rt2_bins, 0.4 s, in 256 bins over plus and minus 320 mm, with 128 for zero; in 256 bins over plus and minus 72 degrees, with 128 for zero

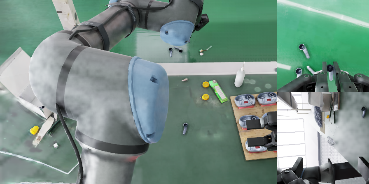R 347 -169 151, 2 98 -20, -1 -20 -98, 87. L 763 -49 36, 27 0 -96, 25 -97 7, 13. Camera -1 2 879, 54 10 -84, 5 -100 -9

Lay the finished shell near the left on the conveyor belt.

0 128 128 128 128 128 128 0 128 128 120 128 128 128 254
